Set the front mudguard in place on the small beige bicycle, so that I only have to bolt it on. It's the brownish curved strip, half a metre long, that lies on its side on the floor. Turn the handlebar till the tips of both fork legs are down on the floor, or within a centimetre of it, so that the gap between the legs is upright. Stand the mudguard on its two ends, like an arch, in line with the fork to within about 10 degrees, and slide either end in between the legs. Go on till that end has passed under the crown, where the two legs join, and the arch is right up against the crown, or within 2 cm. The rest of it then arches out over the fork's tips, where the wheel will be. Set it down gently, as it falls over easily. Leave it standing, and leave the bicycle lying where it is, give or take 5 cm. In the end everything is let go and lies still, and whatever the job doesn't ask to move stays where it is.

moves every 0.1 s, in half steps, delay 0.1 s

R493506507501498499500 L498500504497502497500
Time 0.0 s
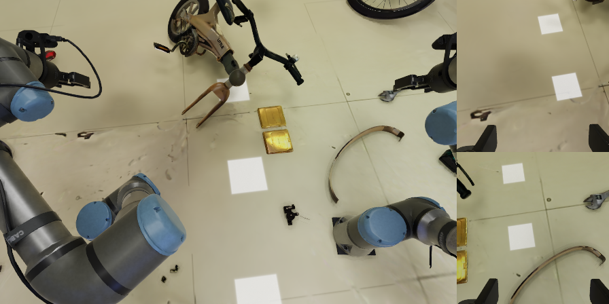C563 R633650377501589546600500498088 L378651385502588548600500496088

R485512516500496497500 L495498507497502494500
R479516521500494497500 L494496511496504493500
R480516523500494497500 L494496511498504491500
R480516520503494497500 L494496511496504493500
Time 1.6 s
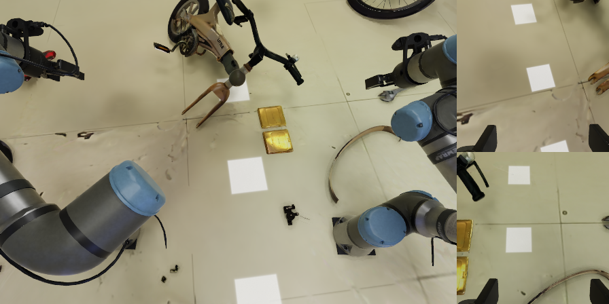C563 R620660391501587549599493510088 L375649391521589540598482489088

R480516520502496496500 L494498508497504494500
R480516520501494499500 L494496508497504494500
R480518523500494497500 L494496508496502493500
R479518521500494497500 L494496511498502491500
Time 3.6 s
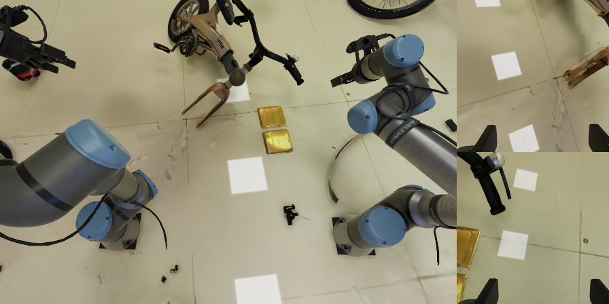C563 R603675410502585552595483526088 L370647398544586527590460483088

R479514521501494499500 L494496508496504493500
R479514521503494497500 L492496509496504493500
R479516521502494496500 L495498510496502493500
R480516520502494496500 L495498510497504494500
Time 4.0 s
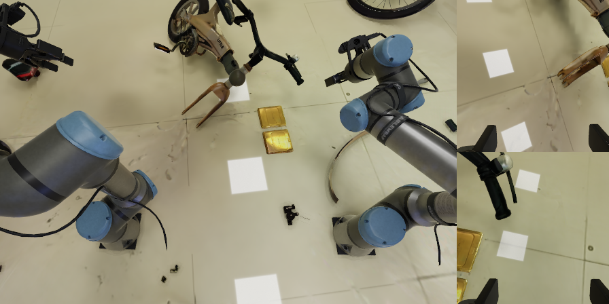C563 R598678414501585553593480530088 L369647400549584524587454482088

R480516520500496497500 L495496510497502494500
R479514521502494496500 L495496510497504494500
R479514521502494496500 L495496510498504491500
R479512521503494497500 L495496510496504493500
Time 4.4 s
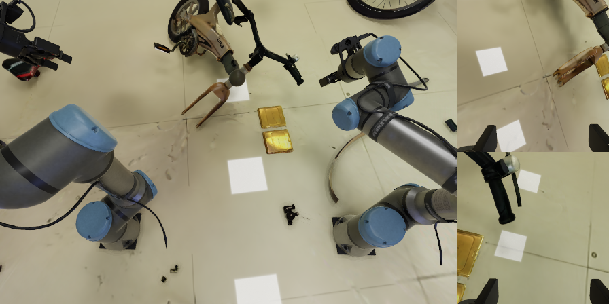C563 R595681418501585553592478533088 L368646402553582522585451481088

R479514521501494499500 L495496510496502493500
R479514521 L495498510496502493500
R477514523500494497500 L495498510498504491500
R477514523502494496500 L495498510498504491500
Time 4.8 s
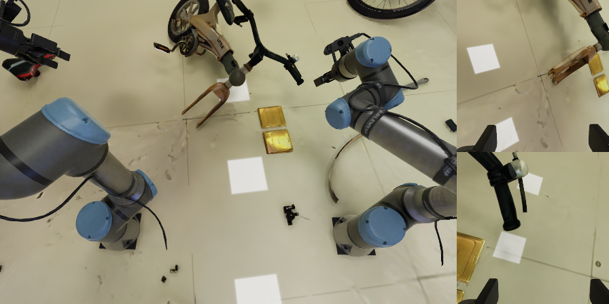C563 R591684422501584554591477535088 L367646403557580519582446481088

R477514523502494496500 L492496509497504494500
R479514521502494496500 L492496509497502494500
R479514521 L494496508497504494500
R479514521502494496500 L497498508496504493500
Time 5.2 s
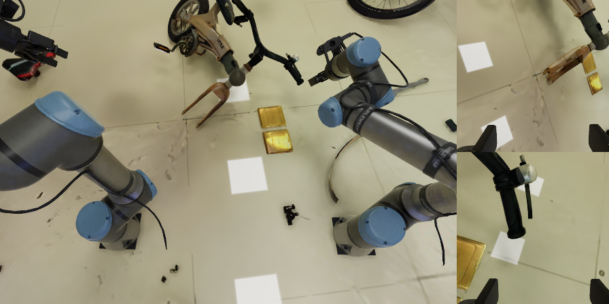C563 R588687426501584554589474539088 L366645405561578516579442480088

R479514521501494499500 L495498510496504493500
R479514521503494497500 L495498510496502493500
R479514521501494499500 L495496510496502493500
R480514523502494496500 L495496510497502494500
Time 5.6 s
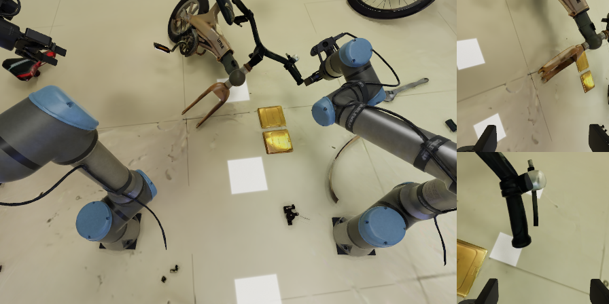C563 R584690429500583555587473541088 L365645406564575513576438480088

R480514523500494497500 L495496510497504494500
R479514521502496496500 L497498508499504493500
R479514521502496496500 L497498508496504493500
R479514521502494496500 L495498507497502494500
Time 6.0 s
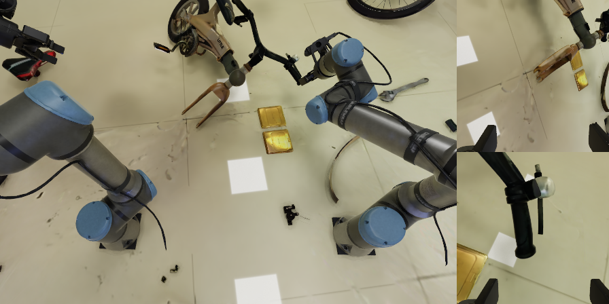C563 R581692433500583555585471544088 L365644408567573511573435480088

R480512520501494499500 L494498508497502494500
R481512517 L495498507499502496500
R485510513501496499500 L495498507499502496500
R487508512 L497498503
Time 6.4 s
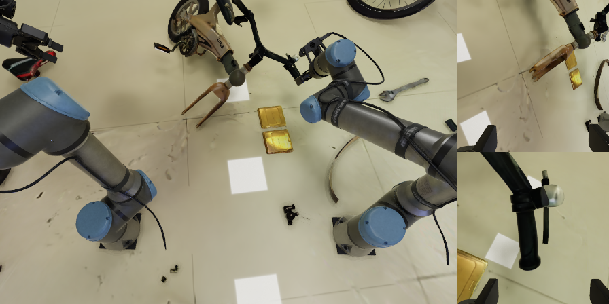C563 R577695437500583556583469546088 L364644409570571509571432480088

R488506513500496497500
R488506513
R489508512501496499500
R490506509
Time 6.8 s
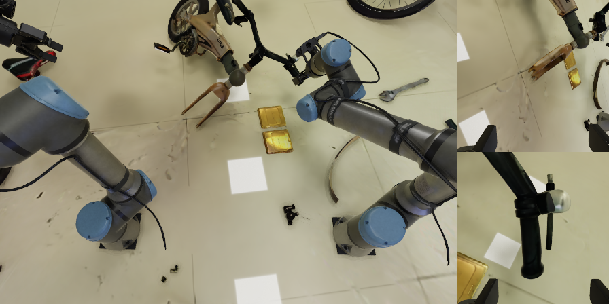C563 R576696439500583556582468547088 L364644409570571508571432480088

R490506509
R491506508500498497500
R491504508
R493504507
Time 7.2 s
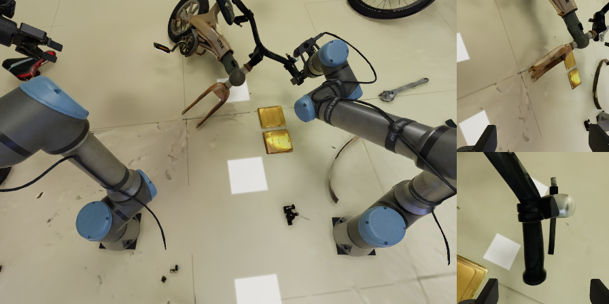C563 R574697440500582557581467548088 L364644409570571508570432479088

R494504505
R494502505
R494502505500498500500
R494502505
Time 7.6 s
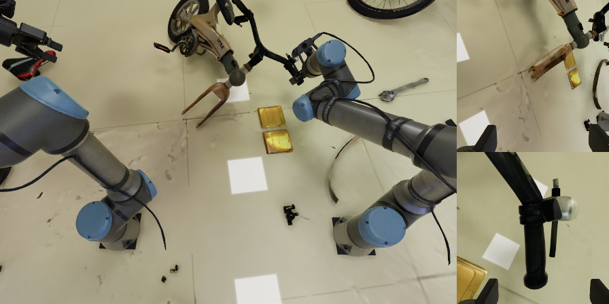C563 R573698441500582557581467549088 L364644409570571508570432479088

R494502505
R497502505
R497502505501498499500
R496502504
